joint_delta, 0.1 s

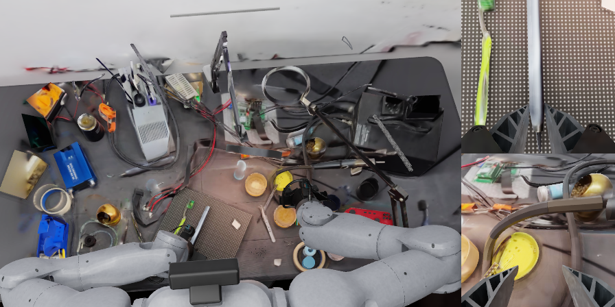R joints -37 -20 -19 -111 89 -11 -39, 389 -269 50, 70 1 -71, 2 -100 0, 45. L joints 58 -39 -4 -127 -101 33 67, 214 76 37, 21 -13 -97, -47 -88 1, 16. Camera -28 -36 1335, 39 -3 -92, -8 -100 0

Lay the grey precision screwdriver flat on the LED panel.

R500497501502501500499501 L501498500503500499499484
